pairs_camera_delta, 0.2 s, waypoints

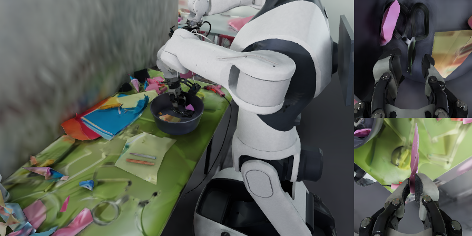R 58 -338 1192, -19 84 51, -37 -54 76, 8. L 8 -62 1140, 19 81 55, -43 58 -70, 30. Camera 729, 0 -77 -64

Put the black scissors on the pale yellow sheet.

R: rotation rx=+0.1 ry=+0.0 rz=+0.0 grip=-8 | L: position x=+2 y=+20 z=+17 rotation rx=-0.2 ry=+0.1 rz=+0.0 grip=+2
